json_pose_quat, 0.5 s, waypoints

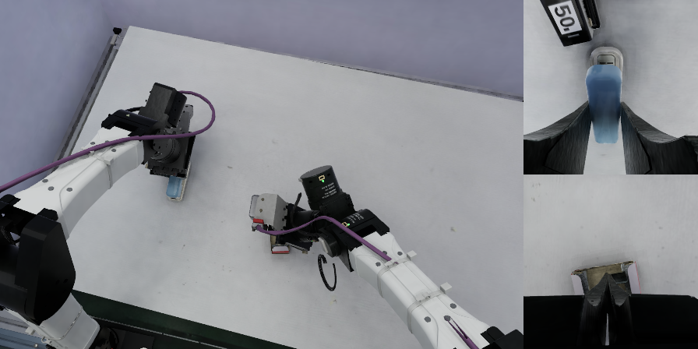R 290 6 44, -6 69 -72, 100 6 -2, 0. L 382 262 39, 25 2 -97, 7 -100 0, 28. Camera 151 14 763, 34 7 -94, 21 -98 0
{"right": {"position": [0.290, 0.006, 0.044], "rotation": [0.278, -0.638, -0.673, -0.249], "gripper": 0.000}, "left": {"position": [0.382, 0.262, 0.039], "rotation": [0.005, -0.991, -0.034, -0.127], "gripper": 0.028}}

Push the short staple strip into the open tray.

{"right": {"position": [0.291, 0.001, 0.043], "rotation": [0.280, -0.640, -0.672, -0.247]}, "left": {"rotation": [0.007, -0.991, -0.034, -0.126], "gripper": 0.000}}
